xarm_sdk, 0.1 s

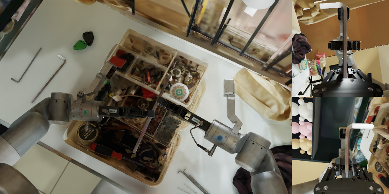R 377 152 301, -8 99 -8, 18 -6 -98, 25. L 334 166 287, 51 -85 14, -19 5 98, 9. Camera 157 48 1135, 24 17 -96, 60 -80 0
right.set_servo_cartesian([377.3, 152.3, 300.8, -94.4, -10.2, 5.6])
right.set_gripper_position(302)
left.set_servo_cartesian([334.3, 166.4, 287.3, 81.6, -8.0, 32.2])
left.set_gripper_position(109)

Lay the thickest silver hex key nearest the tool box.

right.set_servo_cartesian([381.2, 107.2, 301.6, -98.9, -11.2, 4.6])
right.set_gripper_position(315)
left.set_servo_cartesian([323.2, 209.3, 273.4, 87.4, -11.8, 33.6])
left.set_gripper_position(0)
